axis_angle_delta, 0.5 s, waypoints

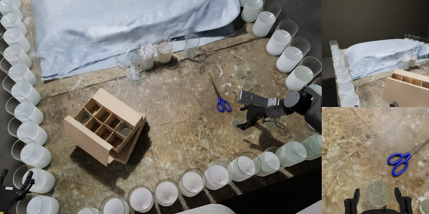R 398 -373 80, 26 39 -88, 83 -56 0, 70. L 363 427 294, 90 -36 -26, -37 -93 0, 70. Camera 119 56 1093, 38 -11 -92, -29 -96 0

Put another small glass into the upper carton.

right position: 0.1 0.0 -1.2; rotation: 0.70 0.26 -0.66 0.2; gripper: 7.0
